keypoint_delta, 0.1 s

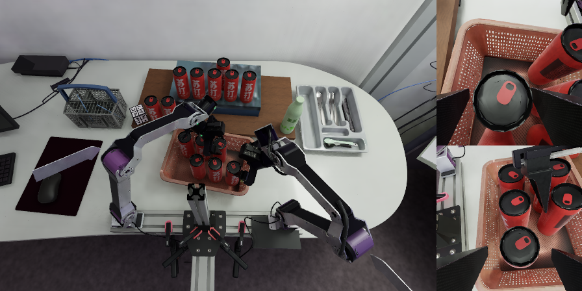R 75 767 328, -54 82 17, 31 1 95, 74. L 8 809 435, 51 86 -5, -10 0 -100, 74. Camera 940, 0 88 47, 100 0 0

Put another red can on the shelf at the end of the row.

R500500500500500500500500500 L500502499502502540494502460
